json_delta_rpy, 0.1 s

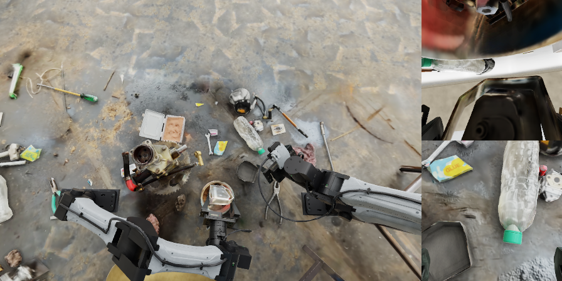R 166 -220 140, 49 45 -75, 70 -72 2, 98. L 11 -35 135, 87 -8 -49, 14 99 8, 85. Camera 60 6 850, 24 0 -97, 2 -100 1

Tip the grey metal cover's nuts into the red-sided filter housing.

{"left": {"position": {"x": -0.5, "y": 0.3, "z": 3.6}, "rotation": {"roll": 0.9, "pitch": 6.1, "yaw": 0.8}, "grip": 0.71}}
